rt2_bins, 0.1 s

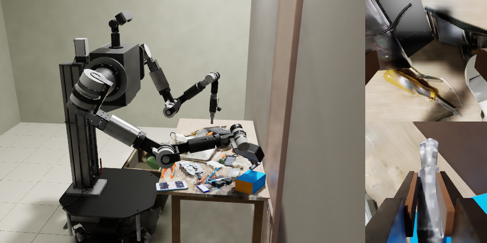R 709 -110 95, 36 48 -80, 80 -61 0, 14. L 477 464 112, -4 -2 -100, 0 -100 2, 74. Camera 529 -1771 913, -10 93 -34, 99 11 0

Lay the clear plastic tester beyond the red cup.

0 128 144 126 126 129 125 223 128 128 128 128 128 128 0
